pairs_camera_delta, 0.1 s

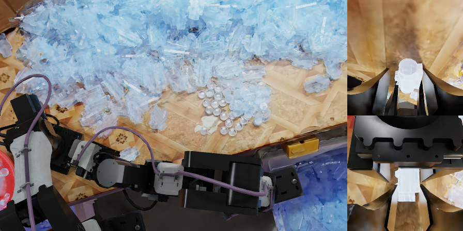R -219 106 1034, -84 -24 48, 35 -92 16, 32. L -246 102 1043, 0 21 98, 34 -92 20, 51. Camera 1058, 0 -18 -98

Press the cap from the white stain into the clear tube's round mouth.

R: position x=+1 y=+1 z=+0 rotation rx=-0.4 ry=+0.0 rz=-0.3 grip=-9 | L: position x=-3 y=-3 z=+2 rotation rx=+1.1 ry=-0.7 rz=+0.1
